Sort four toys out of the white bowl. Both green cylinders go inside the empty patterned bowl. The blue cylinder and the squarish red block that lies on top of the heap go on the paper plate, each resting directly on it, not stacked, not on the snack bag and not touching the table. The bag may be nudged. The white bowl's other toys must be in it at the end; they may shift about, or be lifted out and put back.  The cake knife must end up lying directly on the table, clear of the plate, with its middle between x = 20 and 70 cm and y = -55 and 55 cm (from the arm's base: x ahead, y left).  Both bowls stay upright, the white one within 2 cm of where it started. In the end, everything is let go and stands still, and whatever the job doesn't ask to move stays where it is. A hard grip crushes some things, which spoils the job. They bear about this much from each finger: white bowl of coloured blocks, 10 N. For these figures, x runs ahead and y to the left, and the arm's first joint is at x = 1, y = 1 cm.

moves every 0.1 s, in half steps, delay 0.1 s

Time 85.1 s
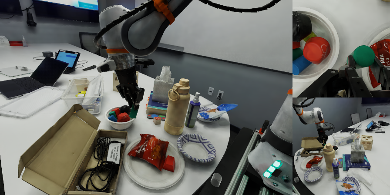C526 R496577373524597508575486435030e577446350

R598504455519518493490
R577502467517514496490
R578502469517514496490
R581504468518514497490
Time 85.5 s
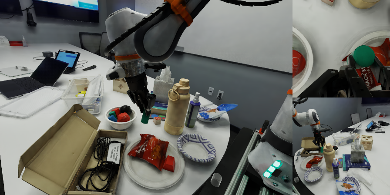C526 R507578366530595512570486430030e581443343

R590508462518516497490
R571506469515512498490
R574506468517514499490
R578506466517514499490
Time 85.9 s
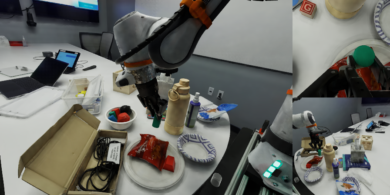C526 R518579362535592516565488425030e585440338

R590508462518516497490
R571506469514512500490
R575506471515512498490
R581506472517514499490
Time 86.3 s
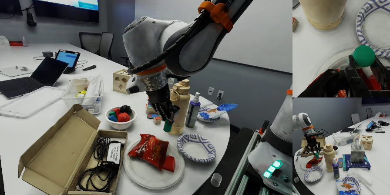C526 R529580357540590519560490421030e589438333

R592508470518516497490
R576506476515512498490
R578504480517512499490
R584506482518514497490
